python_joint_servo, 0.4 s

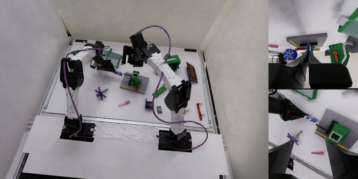R joints 36 116 120 -54 -5 33, 384 29 226, 45 46 -77, 21 -89 -40, 78. L joints -8 128 104 -64 27 -84, 417 142 73, -2 -45 -89, 97 -22 9, 6. Camera -161 -50 922, 47 3 -88, 10 -99 2
right.servo_j([0.636, 2.025, 2.094, -0.944, -0.093, 0.573])
right.gripper.move(0.078)
left.servo_j([-0.147, 2.234, 1.812, -1.112, 0.470, -1.469])
left.gripper.move(0.006)

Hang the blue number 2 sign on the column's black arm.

right.servo_j([0.636, 2.026, 2.097, -0.942, -0.093, 0.573])
left.servo_j([-0.171, 2.249, 1.803, -1.138, 0.509, -1.540])
left.gripper.move(0.000)
